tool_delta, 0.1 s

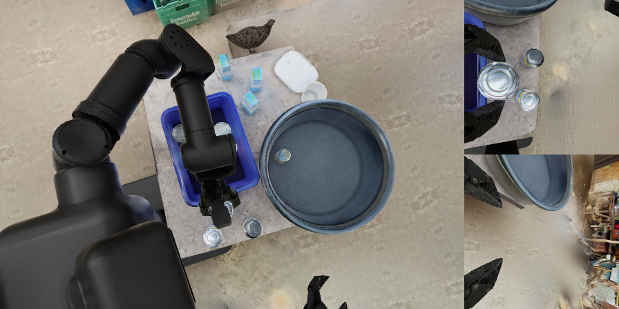R 363 908 -334, 68 59 42, 53 -1 -85, 95. L -27 912 -87, 14 87 -46, -95 -1 -30, 72. Camera 1113, 1 99 12, 100 -1 0

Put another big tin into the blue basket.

R500500500500500500501 L484497467501498501458
